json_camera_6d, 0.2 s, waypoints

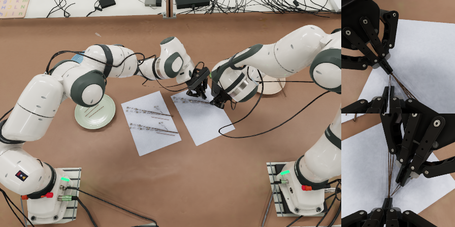R 209 -53 1287, -40 36 84, 13 -89 44, 3. L 165 -84 1296, 52 66 55, -72 68 -14, 7. Camera 1154, -1 -44 -90
{"right": {"position": [0.209, -0.053, 1.287], "rotation": [-0.906, -0.286, -0.311, 0.129, -0.888, 0.441], "gripper": 0.003}, "left": {"position": [0.165, -0.084, 1.296], "rotation": [0.470, 0.319, -0.823, -0.716, 0.683, -0.144], "gripper": 0.007}}

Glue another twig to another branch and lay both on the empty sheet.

{"right": {"position": [0.214, -0.052, 1.286], "rotation": [-0.908, -0.288, -0.305, 0.134, -0.888, 0.440], "gripper": 0.000}, "left": {"position": [0.165, -0.084, 1.301], "rotation": [0.472, 0.340, -0.813, -0.725, 0.675, -0.139], "gripper": 0.000}}
